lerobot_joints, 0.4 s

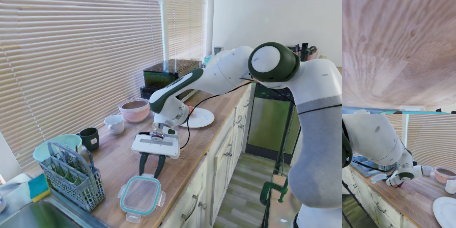R joints -53 38 43 -108 30 104 96, 543 64 283, -21 86 -46, -97 -24 -1, 50. Camera 193 469 813, 44 -77 -46, -88 -47 -5
{"j1.pos": -52.8, "j2.pos": 37.7, "j3.pos": 43.4, "j4.pos": -107.8, "j5.pos": 30.2, "j6.pos": 104.4, "j7.pos": 96.3, "grip.pos": 58}

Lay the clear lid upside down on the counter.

{"j1.pos": -52.1, "j2.pos": 39.8, "j3.pos": 41.5, "j4.pos": -106.1, "j5.pos": 27.9, "j6.pos": 105.4, "j7.pos": 96.4, "grip.pos": 51}
